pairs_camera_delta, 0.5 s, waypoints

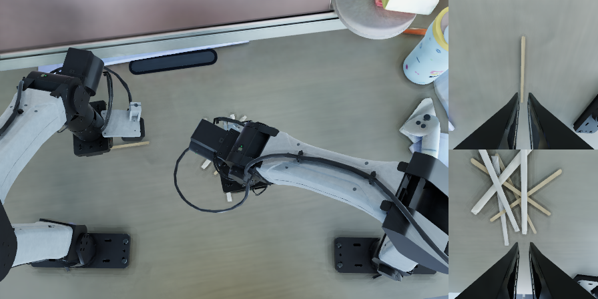R 44 59 814, 1 23 97, 98 -18 3, 19. L -251 -17 839, 4 28 96, 16 95 -29, 16. Camera 856, -2 -25 -97

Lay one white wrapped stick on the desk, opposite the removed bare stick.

R: position x=+0 y=+3 z=+10 rotation rx=-0.7 ry=-0.1 rz=-0.4 grip=-1 | L: position x=-17 y=-13 z=-16 rotation rx=+2.5 ry=+0.8 rz=+1.3 grip=-1
